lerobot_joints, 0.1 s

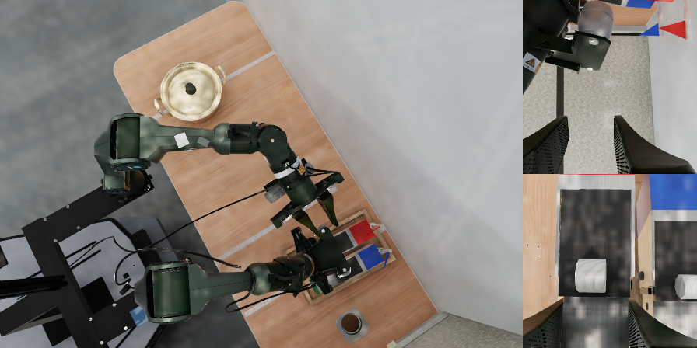R joints -25 95 -51 17 27 -36, 346 -269 71, 45 -2 -89, -4 -100 0, 42. L joints -28 108 -92 -68 56 -93, 356 -213 278, 11 -90 -41, 99 11 2, 35. Camera 213 -201 1102, 10 18 -98, 87 -49 0
{"right_j1.pos": -25.0, "right_j2.pos": 94.9, "right_j3.pos": -50.6, "right_j4.pos": 17.4, "right_j5.pos": 26.9, "right_j6.pos": -35.9, "right_grip.pos": 42, "left_j1.pos": -27.9, "left_j2.pos": 107.6, "left_j3.pos": -92.5, "left_j4.pos": -68.4, "left_j5.pos": 55.5, "left_j6.pos": -93.4, "left_grip.pos": 35}

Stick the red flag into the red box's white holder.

{"right_j1.pos": -25.0, "right_j2.pos": 95.7, "right_j3.pos": -49.3, "right_j4.pos": 19.0, "right_j5.pos": 25.5, "right_j6.pos": -37.6, "right_grip.pos": 0, "left_j1.pos": -27.9, "left_j2.pos": 107.6, "left_j3.pos": -92.5, "left_j4.pos": -68.4, "left_j5.pos": 55.5, "left_j6.pos": -93.4, "left_grip.pos": 36}
